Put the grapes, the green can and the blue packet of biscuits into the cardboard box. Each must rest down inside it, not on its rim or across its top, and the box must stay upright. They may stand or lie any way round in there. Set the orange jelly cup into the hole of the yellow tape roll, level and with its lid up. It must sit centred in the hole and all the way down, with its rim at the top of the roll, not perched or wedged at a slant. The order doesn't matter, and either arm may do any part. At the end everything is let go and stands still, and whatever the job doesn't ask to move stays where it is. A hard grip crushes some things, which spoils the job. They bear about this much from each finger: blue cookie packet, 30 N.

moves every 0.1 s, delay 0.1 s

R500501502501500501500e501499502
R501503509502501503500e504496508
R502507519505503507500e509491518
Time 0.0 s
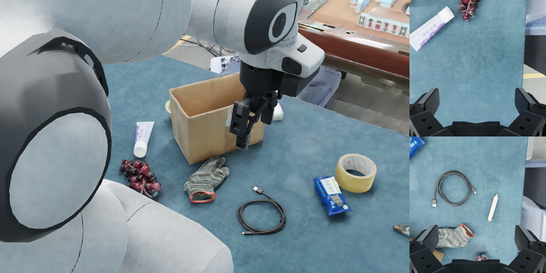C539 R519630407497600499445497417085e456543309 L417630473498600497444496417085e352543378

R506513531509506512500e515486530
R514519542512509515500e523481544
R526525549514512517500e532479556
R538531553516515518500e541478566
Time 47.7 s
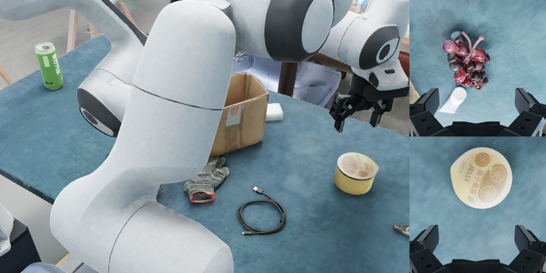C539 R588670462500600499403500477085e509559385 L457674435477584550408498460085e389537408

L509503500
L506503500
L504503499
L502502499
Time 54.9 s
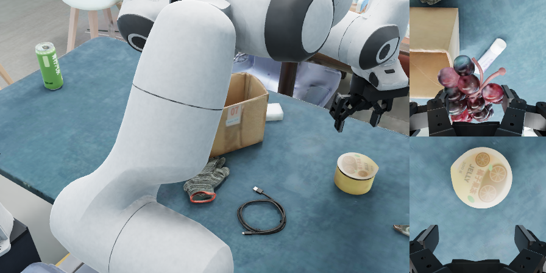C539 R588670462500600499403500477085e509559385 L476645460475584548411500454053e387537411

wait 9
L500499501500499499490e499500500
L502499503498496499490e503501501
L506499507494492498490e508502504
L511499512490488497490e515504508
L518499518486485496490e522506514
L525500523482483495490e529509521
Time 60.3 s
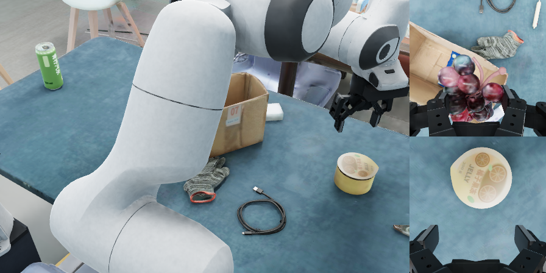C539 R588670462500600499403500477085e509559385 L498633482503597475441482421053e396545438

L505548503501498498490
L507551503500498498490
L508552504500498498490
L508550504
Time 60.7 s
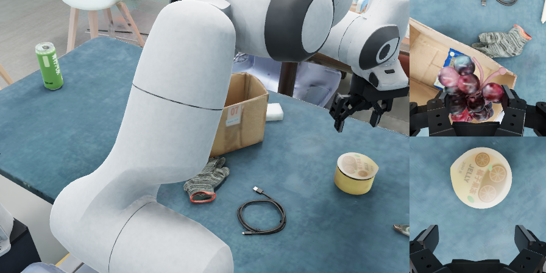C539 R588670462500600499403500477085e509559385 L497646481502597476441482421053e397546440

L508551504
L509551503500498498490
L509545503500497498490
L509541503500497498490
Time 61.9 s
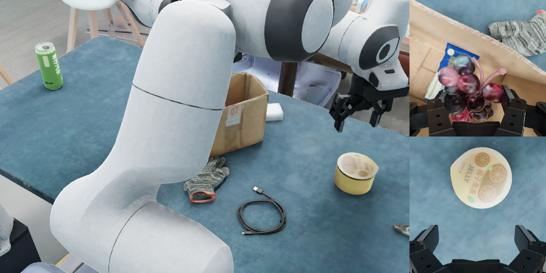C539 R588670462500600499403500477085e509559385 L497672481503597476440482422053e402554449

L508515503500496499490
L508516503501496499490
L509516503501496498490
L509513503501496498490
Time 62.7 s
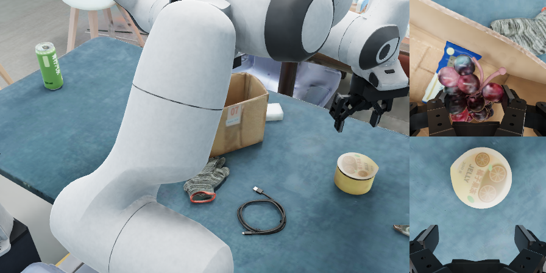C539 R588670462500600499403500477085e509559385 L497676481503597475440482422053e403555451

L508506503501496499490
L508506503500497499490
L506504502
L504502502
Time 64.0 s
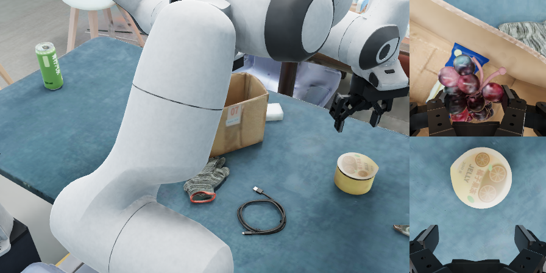C539 R588670462500600499403500477085e509559385 L499678482505597476443483420053e404557452

L499499499500500500522
L499499499500500500522
L499499499500500500514
L499499499500500500506
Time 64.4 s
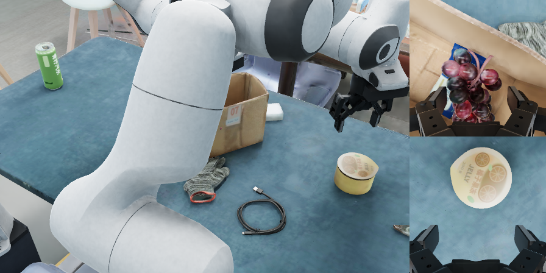C539 R588670462500600499403500477085e509559385 L500678482505597476443483420072e404557452

hold
L499487500
L499475500
L499456499500500500510
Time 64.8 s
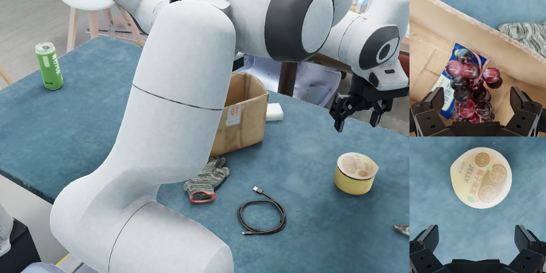C539 R588670462500600499403500477085e509559385 L500677482505597476443483420074e404556452

L497441497499500500510
L494430497499500500507
L490427498
L482437502
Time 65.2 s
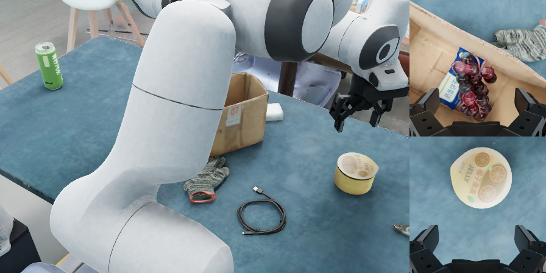C539 R588670462500600499403500477085e509559385 L501663483505597477443484419085e401552447

L477450504
L479470502
L485485499497501500500
L491495494497502500500
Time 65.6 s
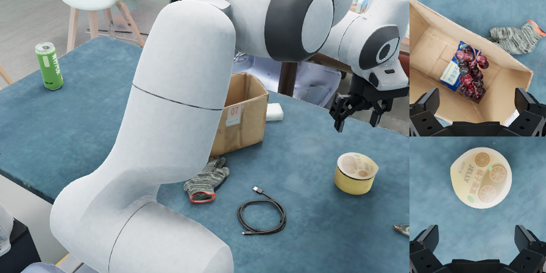C539 R588670462500600499403500477085e509559385 L497649486505598479444485419085e397547441

L494499491496502500500
L495500491497502499500
L496500492497502499500
L496500494
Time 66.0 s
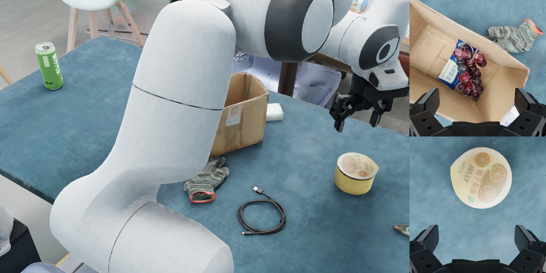C539 R588670462500600499403500477085e509559385 L496648486504597478443484419085e397547441

L495500496
L496499498
L497499499
L498498500
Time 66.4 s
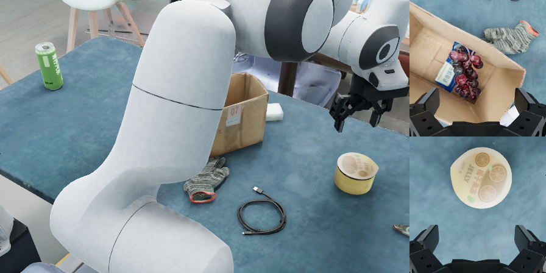C539 R588670462500600499403500477085e509559385 L495648485505597476442483420085e396547441

L499498500
hold
hold
hold
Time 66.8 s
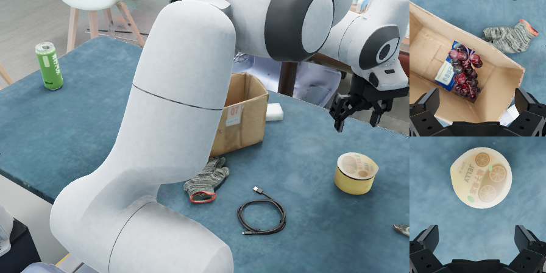C539 R588670462500600499403500477085e509559385 L495648485505597476442483420085e396546441

hold
hold
L492502514500497500500e498501503
L467507551502488501500e492501507
L425512600505477503500e483501512
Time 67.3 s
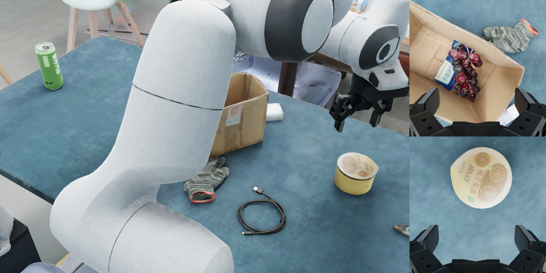C539 R588670462500600499403500477085e509559385 L494648486505597476443483419085e395546441

L431512591505479502500e484501511
L392514618507471503500e476500514
L424511580506479502500e483500509
L381511599509471504500e476499509
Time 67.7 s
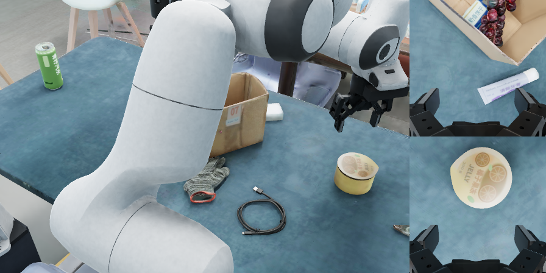C539 R588670462500600499403500477085e509559385 L469651515507598481465484408085e390546444

L414507568507479504500e483499505
L363507584509471506500e474498505
L399505558508479505500e482498503
L355504563509472507500e474498502
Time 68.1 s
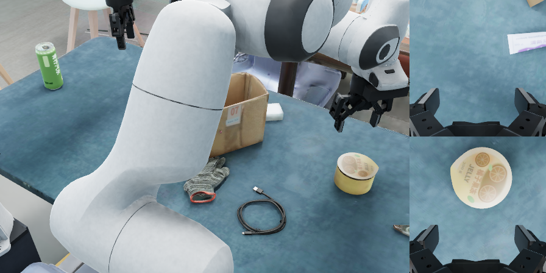C539 R588670462500600499403500477085e509559385 L435653540508599488491488401085e383546447

L397503541507480506500e483498500
L368501538508476508500e478498499
L365500529507476508500e478498498
L400500519506482507500e484498498
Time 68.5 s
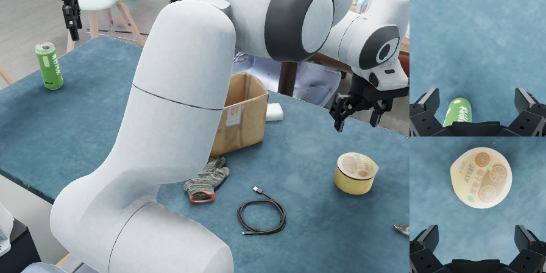C539 R588670462500600499403500477085e509559385 L396653554505600495517494402085e375546448

L424500511505487506500e488498498
L466501506504494505500e496499498
L491501504503498504500
L502502504502500504500
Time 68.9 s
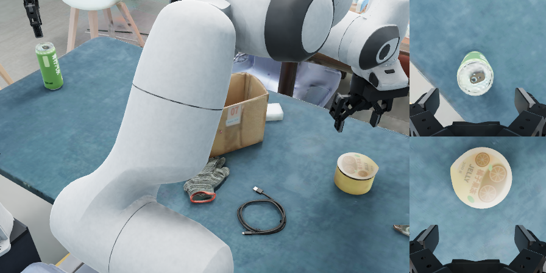C539 R588670462500600499403500477085e509559385 L372653557503600498532497405085e371545447

L503502504502500503500
L501502504502500503500
L500502504502500503500
L499502504502500503500
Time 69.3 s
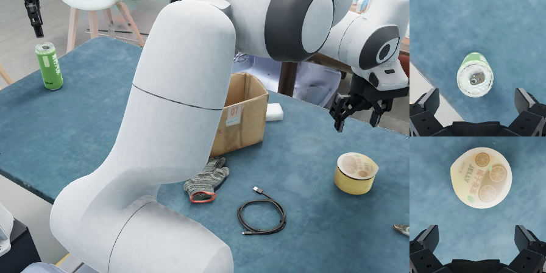C539 R588670462500600499403500477085e509559385 L372653557503600499531498405085e371545447

L499501503501499503500
L499501502
hold
hold
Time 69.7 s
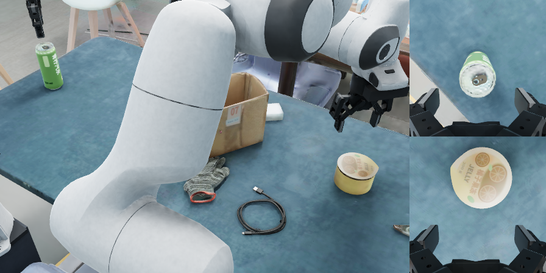C539 R588670462500600499403500477085e509559385 L373653558500600500532500405085e371545447

hold
hold
hold
hold
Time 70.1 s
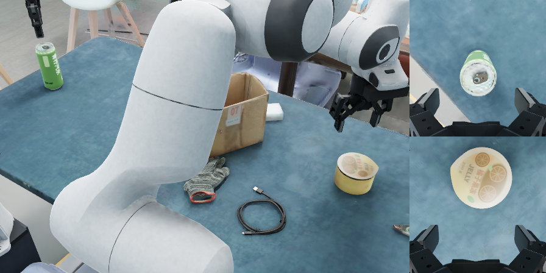C539 R588670462500600499403500477085e509559385 L372653558500600500532500405085e371545447

hold
L501512500
L500523500
L500531499
L500536499
L500534500
L500531501
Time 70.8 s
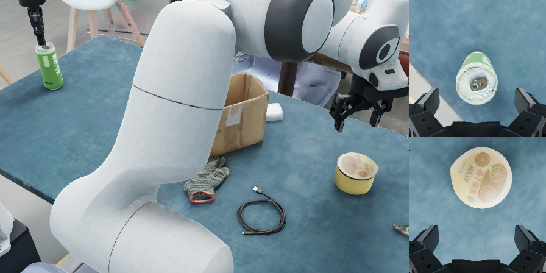C539 R588670462500600499403500477085e509559385 L372661557500600500532500405085e371547450

L500527502
L499524502
L499516502
L499509501
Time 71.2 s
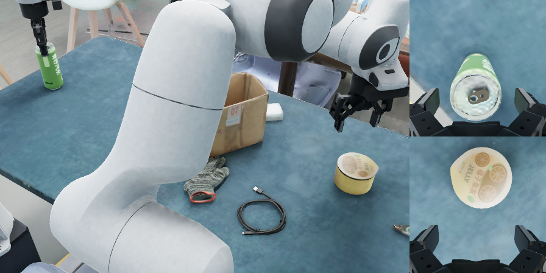C539 R588670462500600499403500477085e509559385 L372669557500600500532500405085e371549453

L499505501501500500460
L499502501501500500460
L499502501500500500460
L499502500500500500460
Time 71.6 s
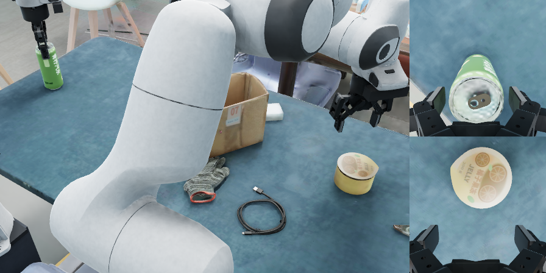C539 R588670462500600499403500477085e509559385 L372671557500600500532500405067e371549454

L499501500500500500462
L499502500500500500470
L499489500500500500470
L499477500500500500470
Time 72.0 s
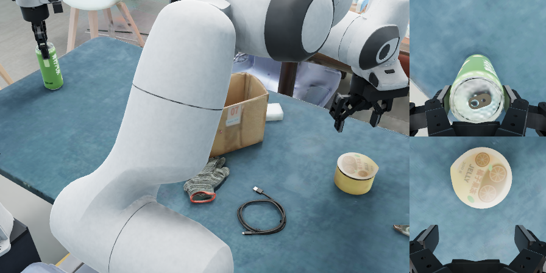C539 R588670462500600499403500477085e509559385 L372670557500600500532500405056e371549454

L499464500
L499452500
L499456499
L499465499
L500477499
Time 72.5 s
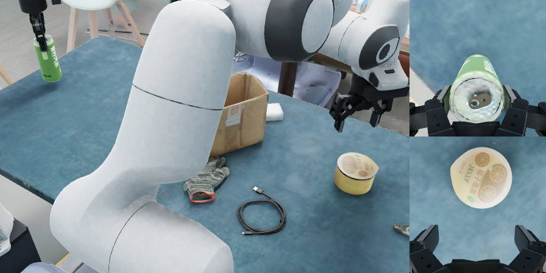C539 R588670462500600499403500477085e509559385 L372663558500600501532501405056e371547451

L500486499
L500490499
L500491500
L500491501
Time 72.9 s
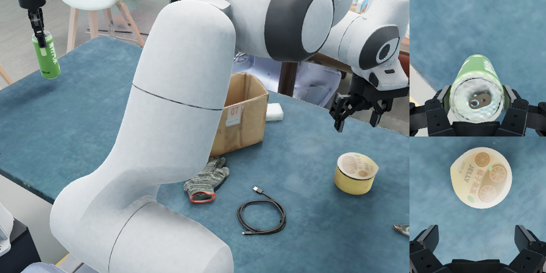C539 R588670462500600499403500477085e509559385 L372660557500600500532501405056e371546449

L500493501
L500496500
hold
hold
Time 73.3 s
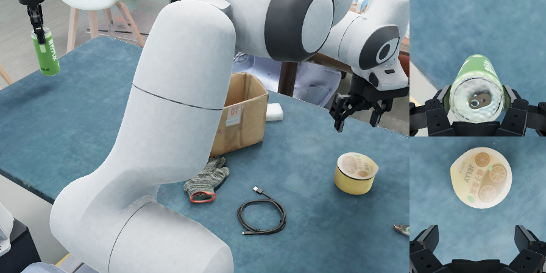C539 R588670462500600499403500477085e509559385 L372658558500600500532500405056e371546449

L500502500
L500502500
L500502500
L500502500
L500502500
L500502500
L500502500
L500502500
L500502500
L500502500
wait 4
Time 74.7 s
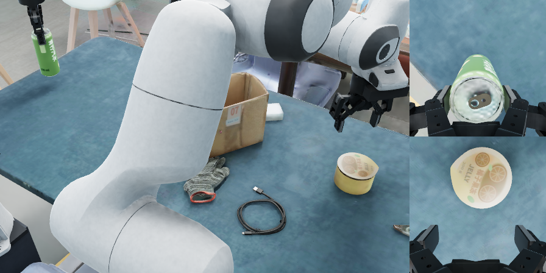C539 R588670462500600499403500477085e509559385 L372658557500600500532500405056e372546449

hold
L507498502e501500501
L527493506500501500490e507501502
L557486511e516503504
L595475514500502500490e526505506
L632465513500503500490e537508507
L606472510e530507507
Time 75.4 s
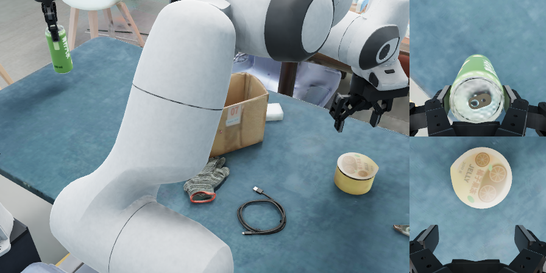C539 R588670462500600499403500477085e509559385 L388655559500600500530501405056e375546449

L623468502499502500490e536510508
L637465489499502500490e542512506
L603474491e533511507
L628467476499501500490e541513503
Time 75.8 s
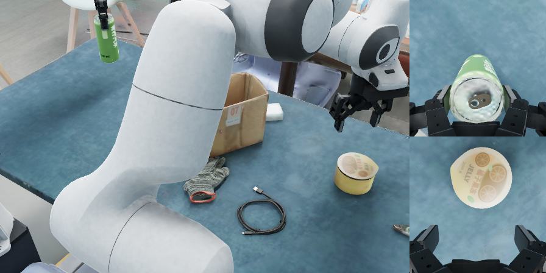C539 R588670462500600499403500477085e509559385 L427645556500600501526501403056e386547448

L644462456498501501490e548515498
L610470465e538513500
L626464445499502501490e544514494
L629462428e546515489
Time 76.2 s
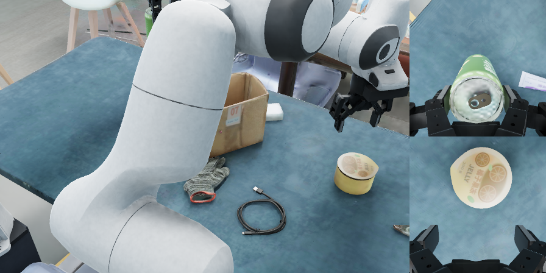C539 R588670462500600499403500477085e509559385 L465635543500600501523501403056e397549446

L594471446e536513492
L599468431500501500490e538514487
L593469423500502501490e538514485
L587468418e537515483
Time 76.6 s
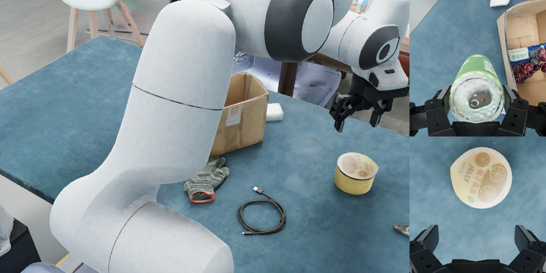C539 R588670462500600499403500477085e509559385 L497626520501600501521501402056e408552440

L576471422499501501490e534514483
L554479444e526513488
L529488474e517511496
L511495497
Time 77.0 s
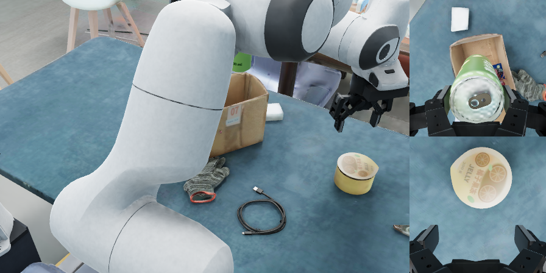C539 R588670462500600499403500477085e509559385 L519618495500600500518500402056e415553435

L502499509
L500499510
L502498506
L504497502
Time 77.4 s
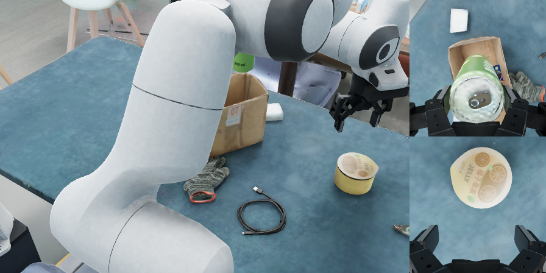C539 R588670462500600499403500477085e509559385 L519618496500600500520501402056e416554435

L505497500
L504498499
L503500499
L502501498
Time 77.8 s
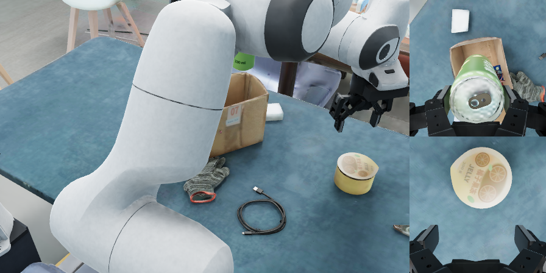C539 R588670462500600499403500477085e509559385 L520617497499600500520500402056e417555435

L501501498
L500500498
hold
hold
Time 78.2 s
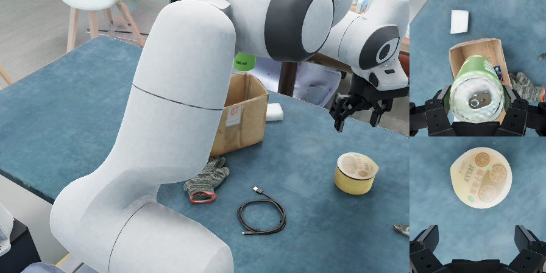C539 R588670462500600499403500477085e509559385 L521617497499600500520500402056e418556435

hold
hold
hold
hold
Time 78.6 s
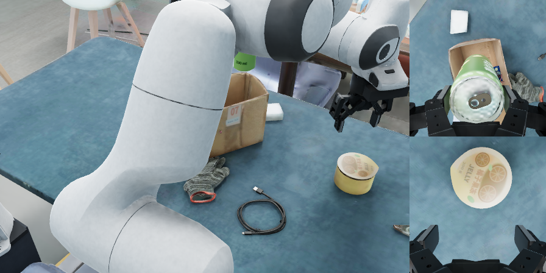C539 R588670462500600499403500477085e509559385 L521617497500600500520500402056e418556435

hold
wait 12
L499514500500502500490
L500526500500504500490
L500540501500504500490
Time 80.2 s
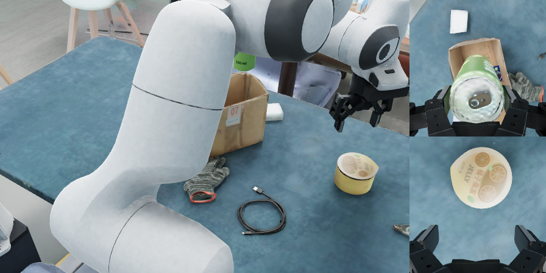C539 R588670462500600499403500477085e509559385 L520618496499600499519500402056e418556435

L502549502501503499490
L503550502501502498490
L504552503
L504552503
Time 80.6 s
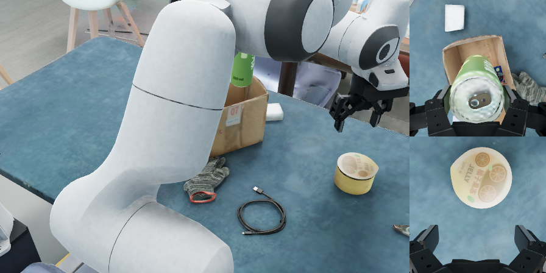C539 R588670462500600499403500477085e509559385 L520630496498600499517499401056e418556435

L505550503
L505551503
L505552503
L505547503
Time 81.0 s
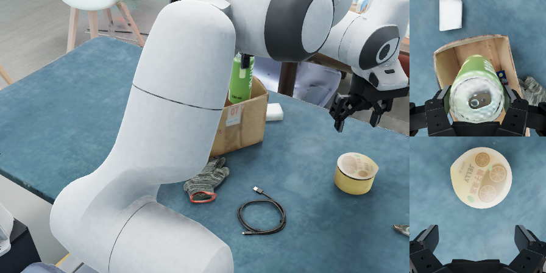C539 R588670462500600499403500477085e509559385 L519644496498600499517499401056e419557436

L505543503
L506537504
L506528504
L507523504
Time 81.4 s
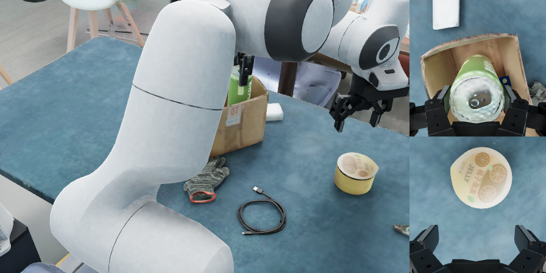C539 R588670462500600499403500477085e509559385 L519656496498600499517499401056e421559437

L507520504
L507518503
L507515503
L507514503
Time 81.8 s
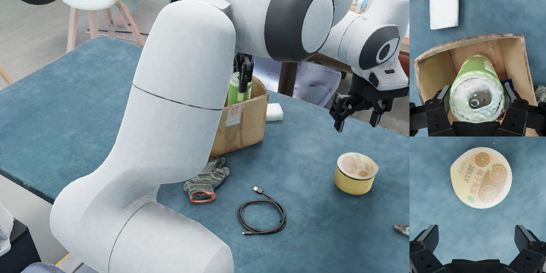C539 R588670462500600499403500477085e509559385 L519660496498600499517499401056e422560438

L507514503
L507515503
L507516503
L507516503
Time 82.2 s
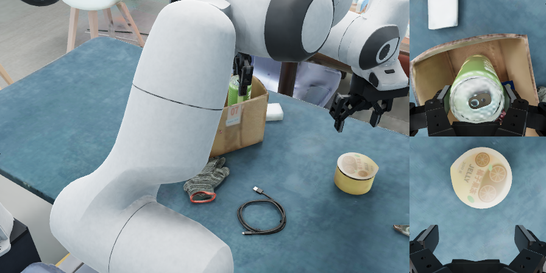C539 R588670462500600499403500477085e509559385 L519663496498600499517499401056e423561438

L507513503
L507510503
L507507503
L507506503
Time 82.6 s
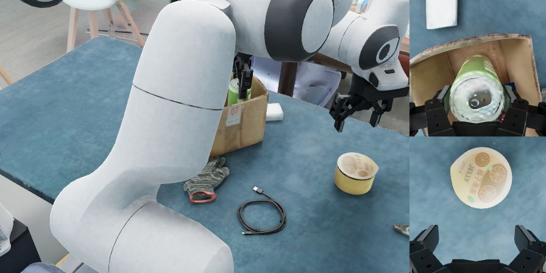C539 R588670462500600499403500477085e509559385 L519665496498600499517499401056e423562439

L505505502
L504504501
L502503500
hold
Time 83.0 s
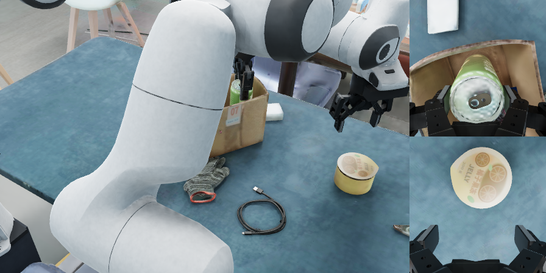C539 R588670462500600499403500477085e509559385 L520666497500600500516500401056e424563439

hold
hold
hold
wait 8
L500498500500500501514
